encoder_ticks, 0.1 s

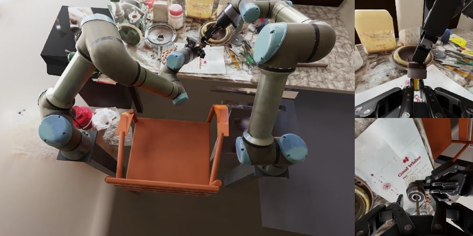R joints 94 -55 79 -102 -52 -52, 630 -128 125, -22 60 -77, -73 42 54, 60. L joints 28 -43 97 -199 -62 -197, 597 -106 83, 75 -43 -50, -50 -87 0, 12. Camera -258 -27 984, 41 2 -91, 7 -100 1
3123,1421,2946,886,1456,1458,60,2361,1561,3149,-221,1343,-198,12

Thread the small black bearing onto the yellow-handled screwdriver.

3117,1416,2941,900,1455,1452,60,2361,1561,3149,-221,1343,-198,0
